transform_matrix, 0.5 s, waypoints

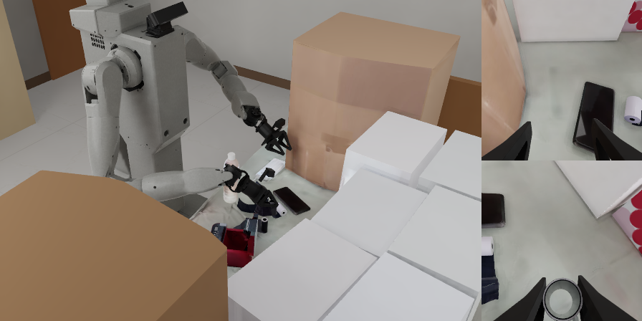R 630 -30 149, 63 46 -63, 74 -60 31, 28. L 508 266 183, 88 -9 -46, -10 -99 0, 51. Camera 1328 -1269 1315, -47 68 -56, 82 57 0
right matrix: 0.236 0.741 0.629 0.630 0.660 -0.597 0.455 -0.030 0.713 0.308 -0.630 0.149; gripper: 0.028
left matrix: 0.454 -0.103 0.885 0.508 -0.043 -0.995 -0.094 0.266 0.890 0.005 -0.456 0.183; gripper: 0.051

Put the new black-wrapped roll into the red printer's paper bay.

right matrix: -0.057 0.889 0.455 0.566 0.907 -0.145 0.396 -0.124 0.418 0.435 -0.798 0.155; gripper: 0.023
left matrix: 0.454 -0.105 0.885 0.508 -0.044 -0.994 -0.095 0.266 0.890 0.005 -0.456 0.183; gripper: 0.052
